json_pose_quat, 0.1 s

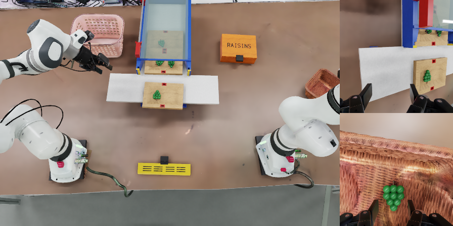R 235 -921 39, 0 0 -100, -60 -80 0, 51. L 328 300 268, -3 -53 -85, -5 -85 53, 66. Camera -304 -4 1267, 38 1 -93, -2 -100 -1
{"right": {"position": [0.235, -0.921, 0.039], "rotation": [0.002, -0.949, 0.315, 0.001], "gripper": 0.051}, "left": {"position": [0.328, 0.300, 0.268], "rotation": [0.276, 0.961, -0.027, -0.006], "gripper": 0.066}}

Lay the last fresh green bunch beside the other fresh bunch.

{"right": {"position": [0.240, -0.926, 0.029], "rotation": [0.000, -0.949, 0.315, 0.000]}, "left": {"gripper": 0.065}}
